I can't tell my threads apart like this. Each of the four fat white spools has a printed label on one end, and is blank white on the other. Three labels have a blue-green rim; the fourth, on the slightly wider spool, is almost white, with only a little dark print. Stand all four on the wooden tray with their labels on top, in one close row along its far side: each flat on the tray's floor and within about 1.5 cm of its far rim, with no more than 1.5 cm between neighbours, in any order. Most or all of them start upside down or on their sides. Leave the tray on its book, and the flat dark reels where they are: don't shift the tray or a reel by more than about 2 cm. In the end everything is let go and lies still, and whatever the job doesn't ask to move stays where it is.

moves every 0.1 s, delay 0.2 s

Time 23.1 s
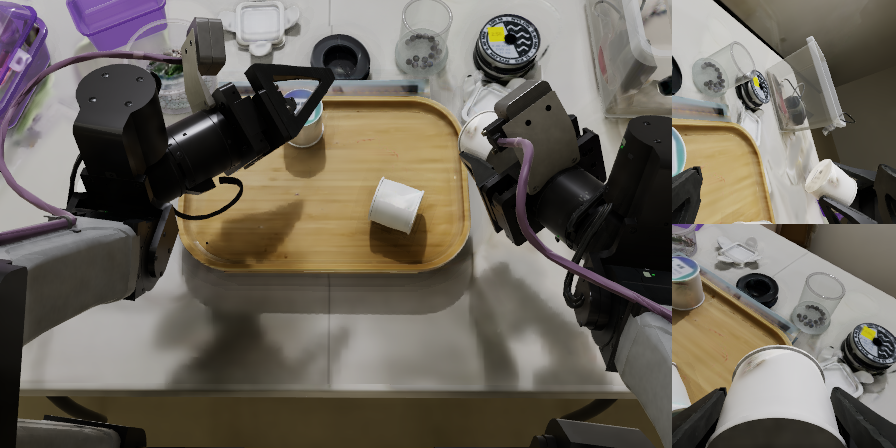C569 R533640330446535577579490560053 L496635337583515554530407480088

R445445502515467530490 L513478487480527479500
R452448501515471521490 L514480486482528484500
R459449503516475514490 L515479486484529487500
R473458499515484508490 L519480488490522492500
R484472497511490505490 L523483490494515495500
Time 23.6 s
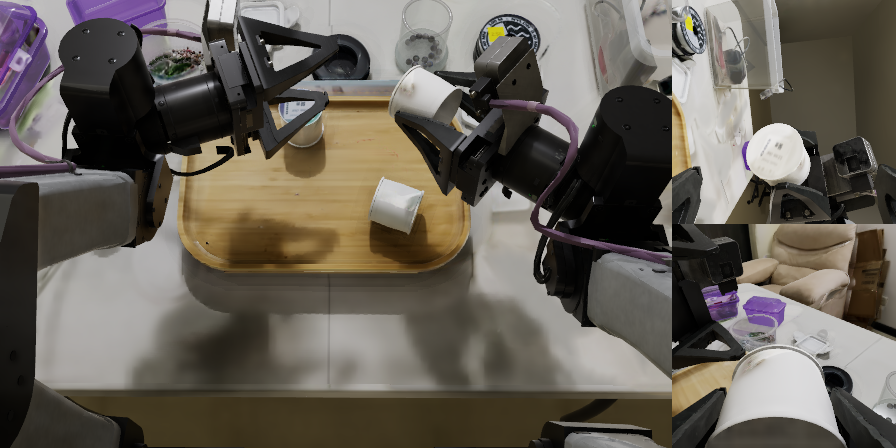C569 R516627334419508558558504581053 L501626336597503525504400496088

R492486496506494503490 L527489490496508497500
R494491497504496502490 L531493491498505498500
R495493498504497502490 L528496495
R495494499504497502490 L525497499500500499500
R496494499504498501490 L515497503
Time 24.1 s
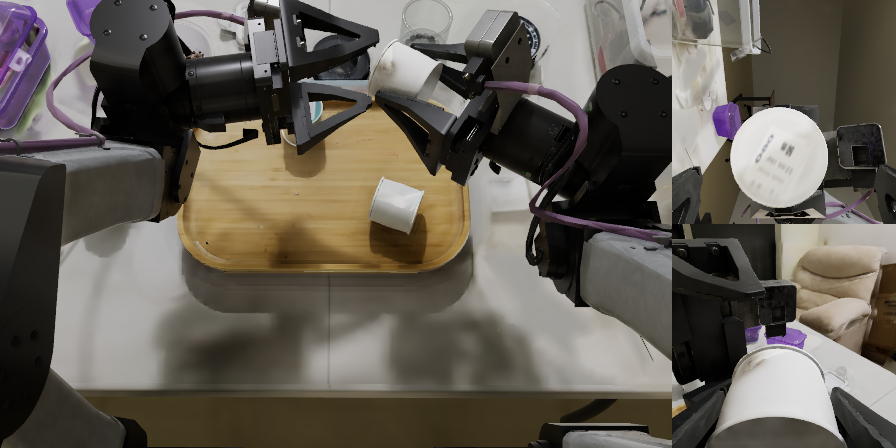C569 R514623333416504554554502584053 L512623332599501513501400501088

R497495499503499501490 L507498505
R499495499 L502501506
R500497500 L501501505
L500501504
L500501504
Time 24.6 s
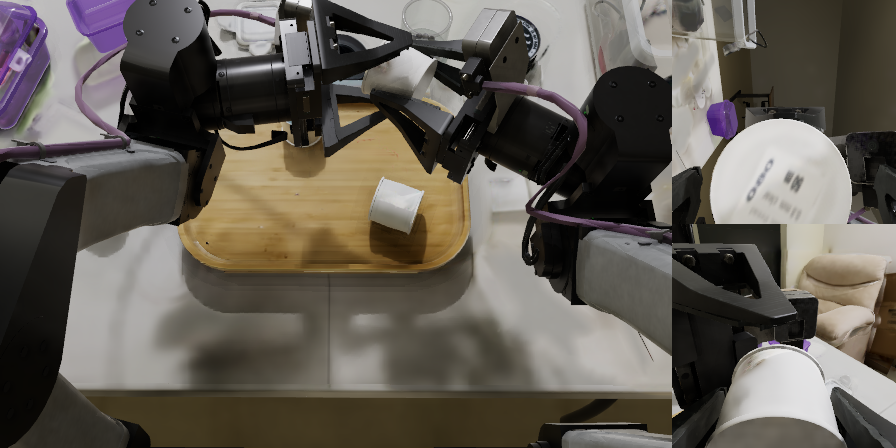C569 R513622333415501552552500585053 L515622331599500513500400500088

L500501502
hold
hold
hold
hold
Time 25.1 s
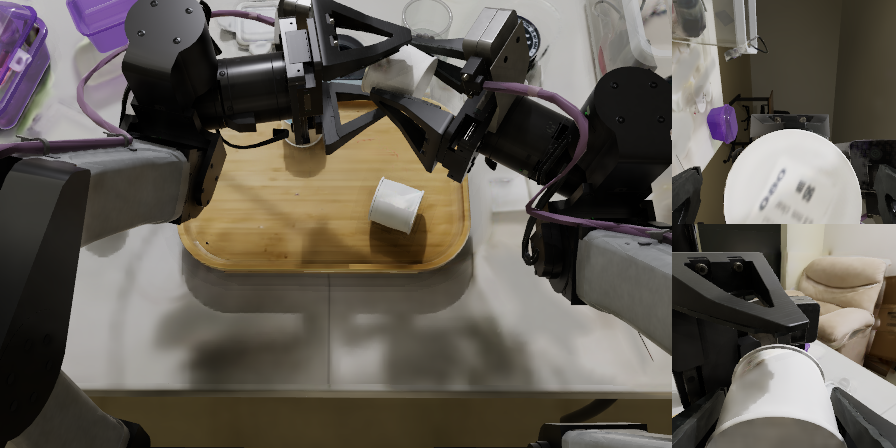C569 R513622333415500552552500585053 L515622332599500514500400500088

hold
L500500500500500500460
L500500500500500500460
L500500500500500500470
L500501499500500500487
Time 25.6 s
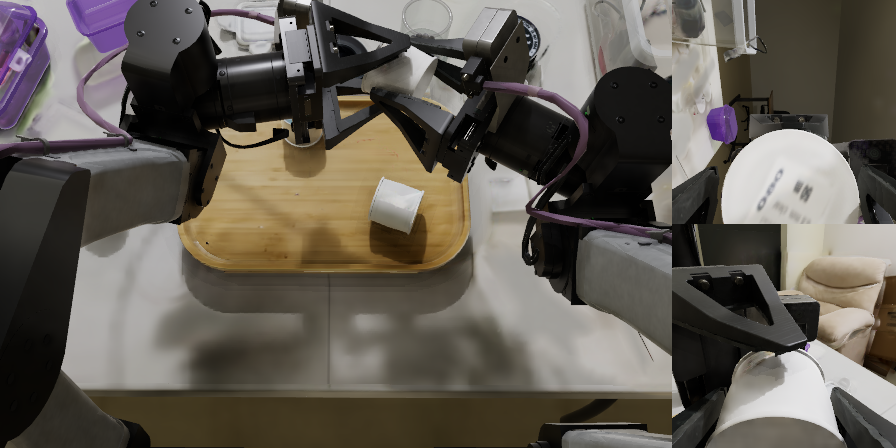C569 R513622333415501552552500585053 L515622332599500514500400500053

L500501500500500500488
L500501500500500500488
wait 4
R500501500500500500529
R500501500500500500529
R500501500500500500520
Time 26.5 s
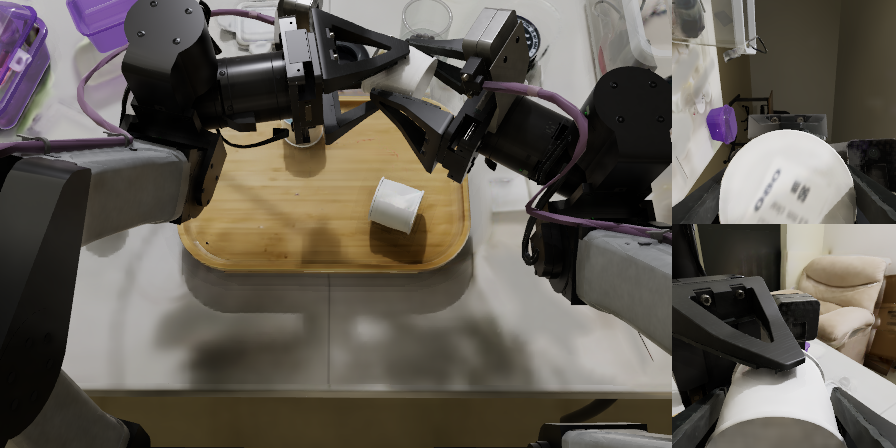C569 R513622333415501552552500585070 L515622333599500514500400500052

hold
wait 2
R511506492495501501500
R523512485490502503500
R522516482478504508500 L489498501500501501490
R515514483469504513500 L477497502
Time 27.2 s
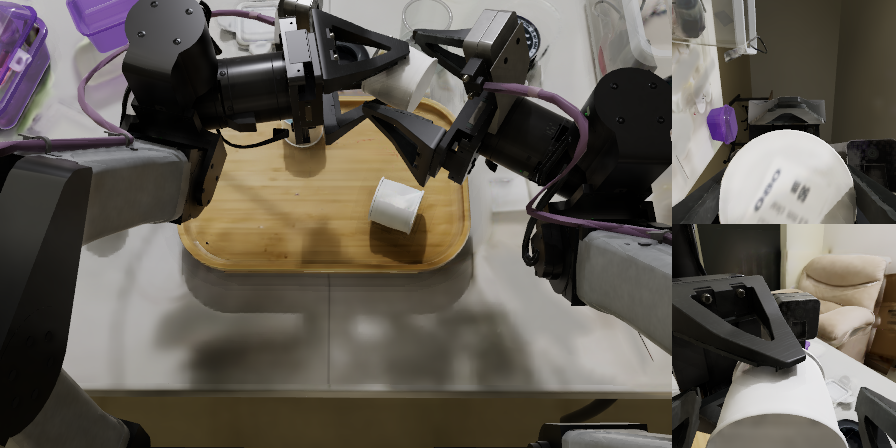C569 R516624332416502554554503584080 L515623333599500514500400500052

R505512486463504516500 L469494506507496504490
R503514488458505518500 L466488508515490506490
R504517490455507519500 L470493505522487511490
R505520492453509520500 L473502503525486515490
R505521493453510519500 L474517505523485519490
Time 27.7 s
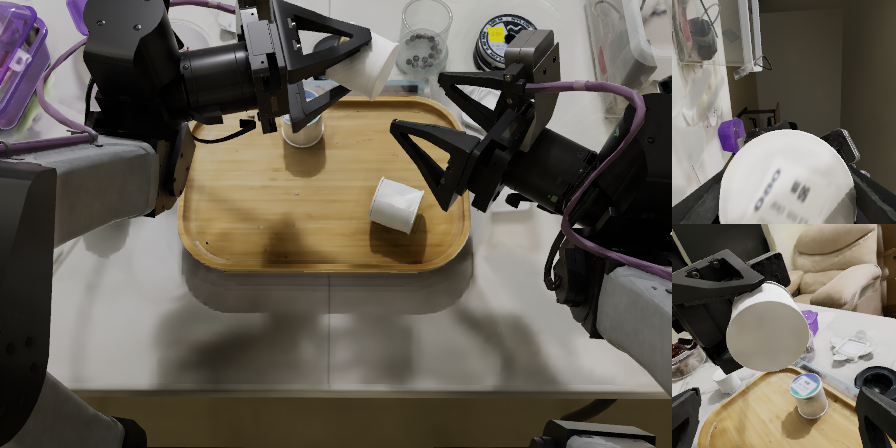C569 R519627327418510556554543572080 L506620336597502523504401489052

R505520493453511519500 L473525507521485522490
R504518493454512519500 L473527507521486525490
R504514494455512518500 L473525506522488527490
R503512495456513517500 L473525505521491529490
R503510496457513517500 L473526504520493531490
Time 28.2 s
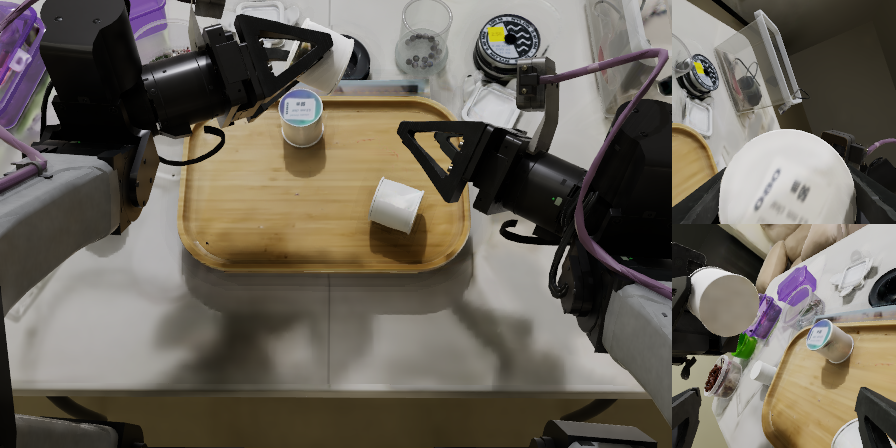C569 R521636324422525557544587523080 L495626340588517545536415462052

R503510495457514516500 L473526504518496532490
R502510494457514516500 L474522504518498534490
R501509494457514515500 L475519504517501535490
R500509493458514514500 L476516504517504535490
R500511493457515513500 L476517503514507535490
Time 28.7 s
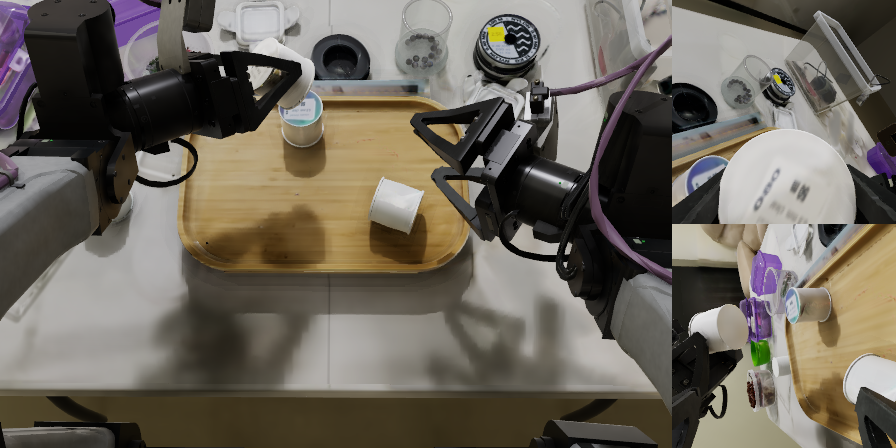C569 R522640323425538554528592474080 L486636342576536554563441450052

R500513492456516512500 L477519503512510535490
R500514491455516511500 L479522501509513535490
R500513491455517511500 L480527500506515534490
R500513490455517509500 L483532497502518533490
R500513489455517508500 L485532496500520532490
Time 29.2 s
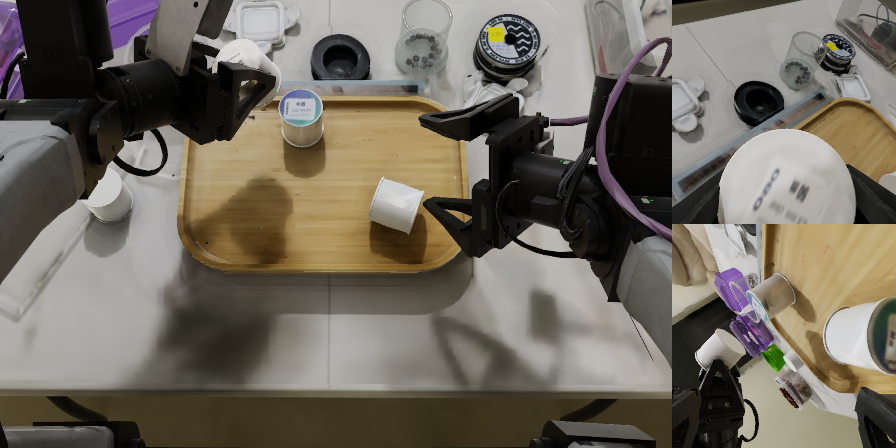C569 R522644321427553544506569428080 L479642346563556555574481435052

R500513488455517507500 L491535498497520526490
R500513487454518506500 L496537499495519521490
R500515487457516504500 L502538494493514513490
R500516486460514503500 L505535489494509507490
R500512488472510501500 L506521488496505502490
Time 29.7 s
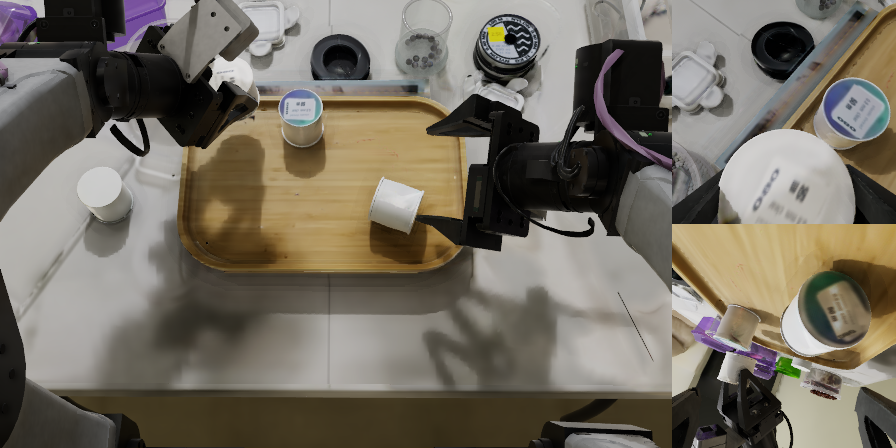C569 R523650320430565528483523404080 L474655348552574542561502421052

R499506489483506501500 L504511491497503500490
R499500491491503500500 L503505494497502499490
R499497494495501500500 L503503495498502499490
R499497495496500500500 L503503495497502499490
R498497495497500500500 L503503495497501499490
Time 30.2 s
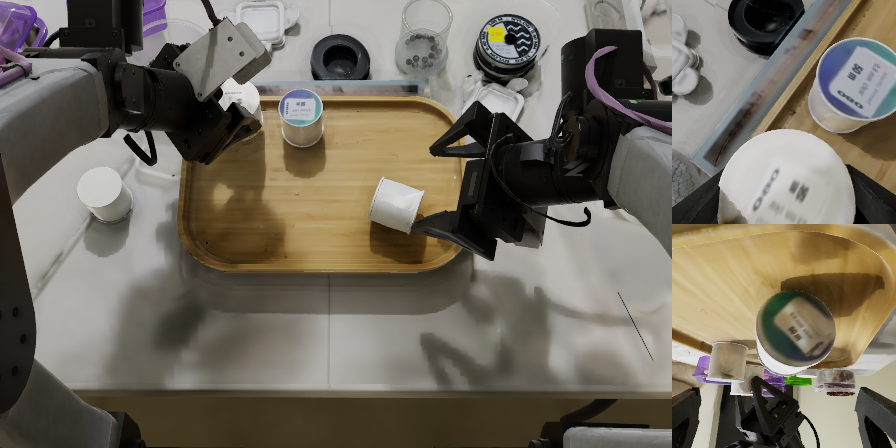C569 R523653318431570520475503403080 L475660347551577539558503419052

R498497496 L503502495497501499490
R499498497 L503501495498501499490
R500497499 L503501496
R500497501 L502500497
R500497501 L502500497
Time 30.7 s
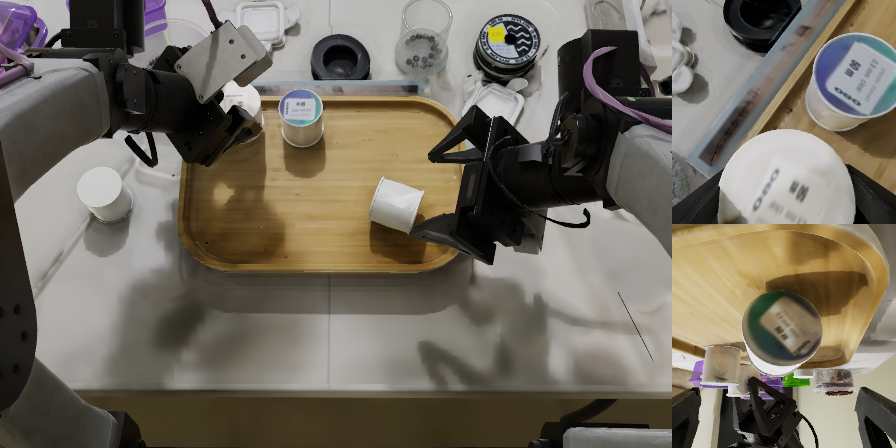C569 R523653317431570517475499403080 L475660346551577538558502418052

R500498501 L502500498
L502499499
L502499499
hold
hold
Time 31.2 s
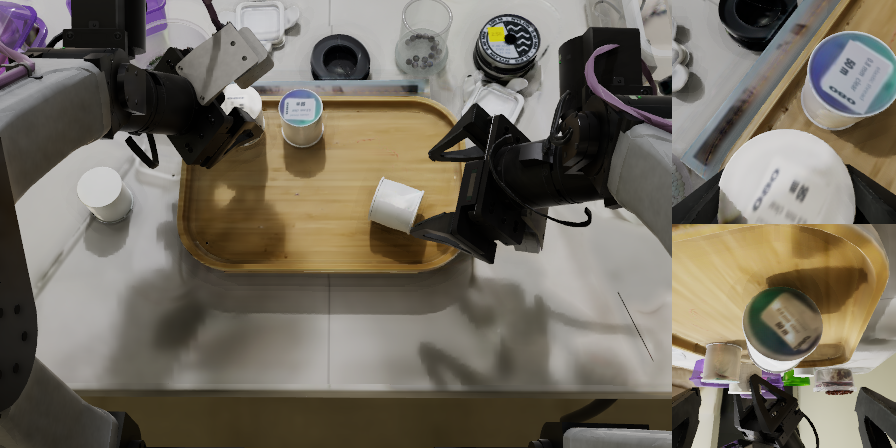C569 R523652317431570518475500403080 L475661345551577537558501418052

hold
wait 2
R496509503 L502502501
R492519506502500500500 L504503502
R489528505 L505506503
R488538503 L505508504
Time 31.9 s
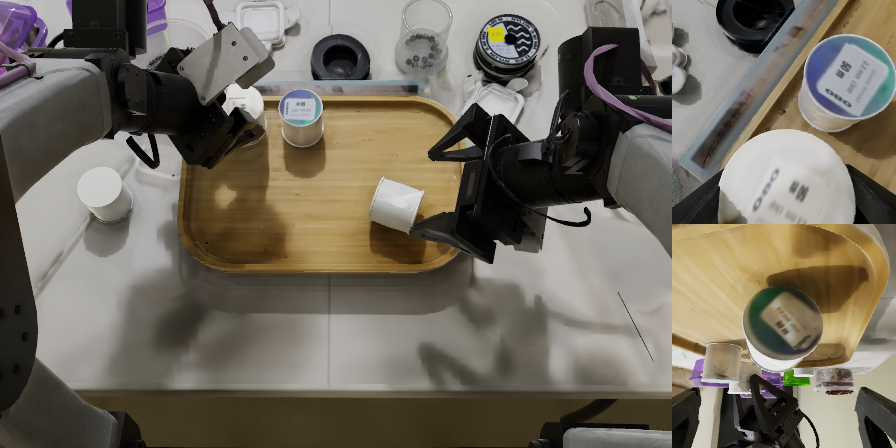C569 R522652318431570519475502403080 L476660345552577536557501418052

R490538501497500500500 L502510504
R491533501 L500511503500498499490
R495522501 L499508503
R498515500 L499505504
R500510499 L499502505
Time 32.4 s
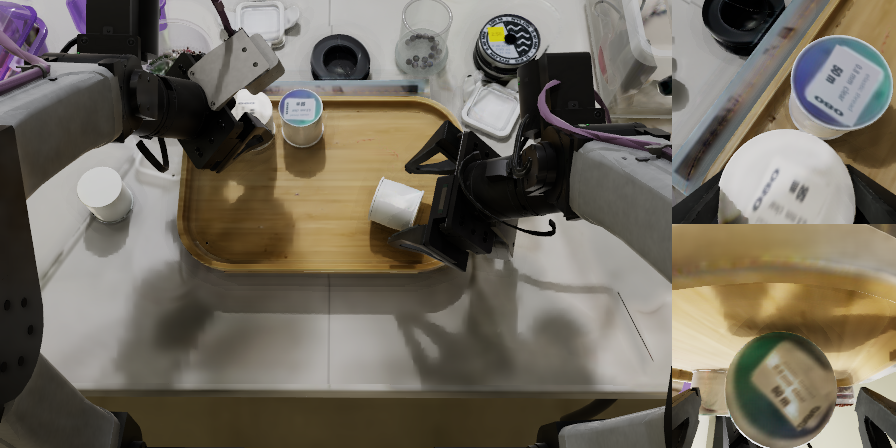C569 R517663318431570517477501403080 L478663345553577536556500417052

R500510497 L499501505
R500511495496501500500 L499502504
R500511494496500500500 L499502504
R500510494496500500500 L499502503
R500506496 L499501502
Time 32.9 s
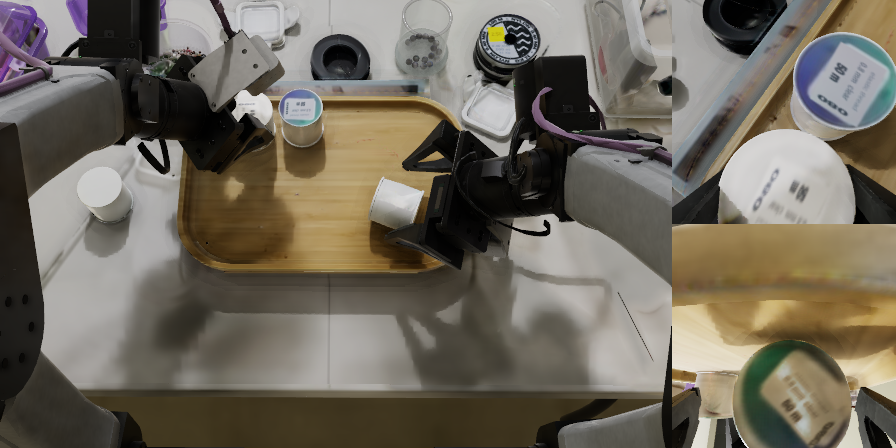C569 R517664319431570519476502403080 L478663346553577536556500417052

R500502498
hold
hold
hold
R500500500500500500460 L499501500500500500526
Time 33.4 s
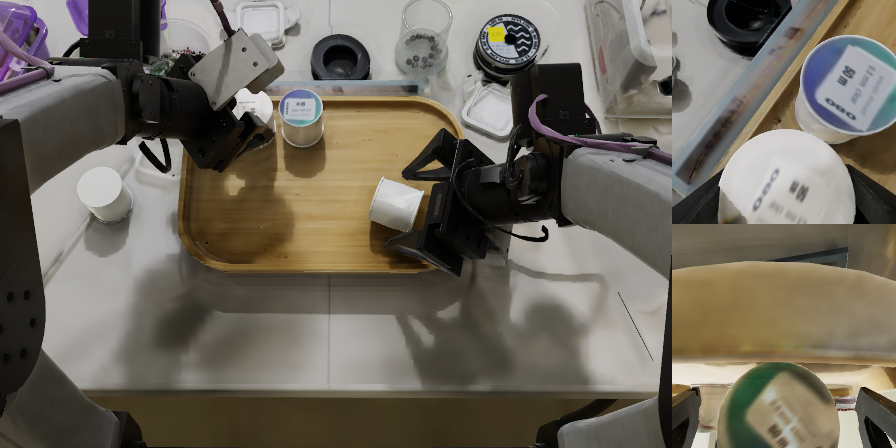C569 R517665318431570517476500403080 L478664346553576537557500418052

R500500500500500500460 L499501499499500500526
R500500500500500500473 L500501499499500500519
R500500500500500500486
R500500500500500500486
R500500500500500500486
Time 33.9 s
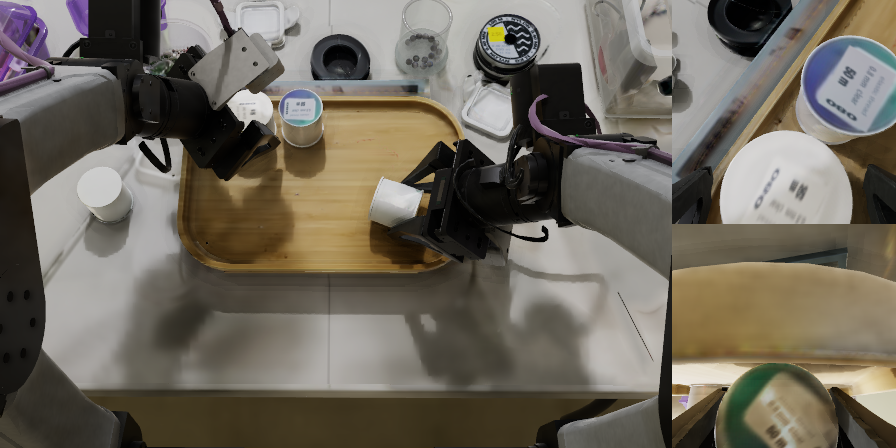C569 R517666318431570517476500403050 L478664346553576537557500418077

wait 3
L497491496
L495483494498500501500
R499487501505496499490 L489468492500500502500
R499474503511492498490 L483452494505499502500
R498470507520483496490 L467453490506498511500
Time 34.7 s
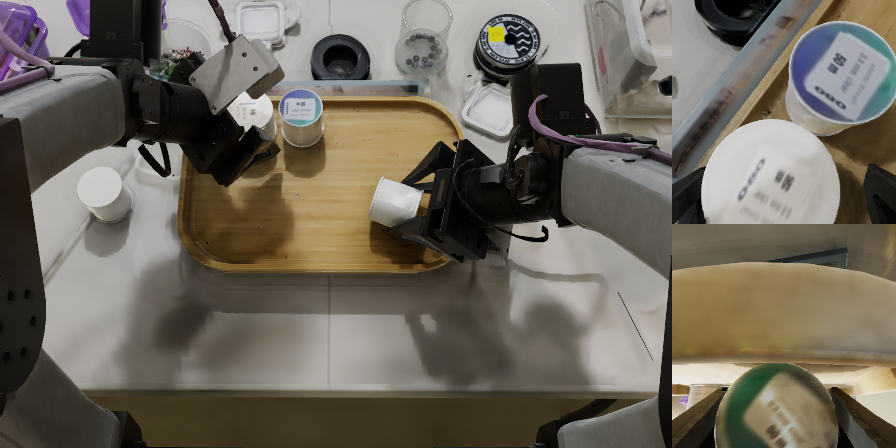C569 R517666318431570517476500403050 L478664343553579532557495418077

R497468513529475495490 L456465483505498519500
R496475515533469493490 L449487477498499525500
R496481512534466492490 L446503474492500529500
R496485511534465492490 L446511475487502530500
R496487512534464492490 L447512475485504530500
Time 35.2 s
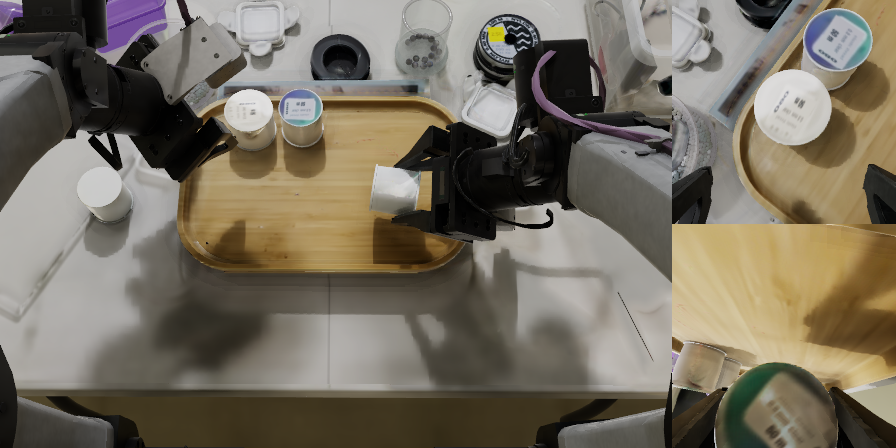C569 R516658321431570517507530405050 L463653337536587534559507419077

R496489513534463492490 L448513476482506529500
R495489514534463493490 L448516474479507528500
R495489514535463493490 L451515475479508524500
R495489514535462494490 L453513476479507521500
R494489514535462494490 L460509479484504516500
